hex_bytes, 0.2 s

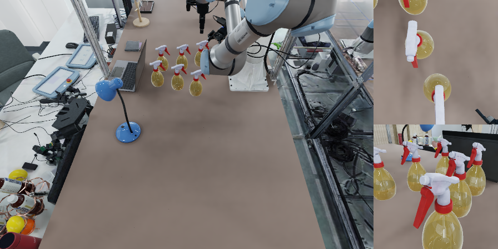R 161 895 1322, -68 49 -54, -62 0 78, 88. L 89 739 1269, 1 100 0, 7 0 100, 88. Camera 1009, -1 82 58, 100 1 0

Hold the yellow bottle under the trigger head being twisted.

7FE8008078008008000008097FE8097FF807800000
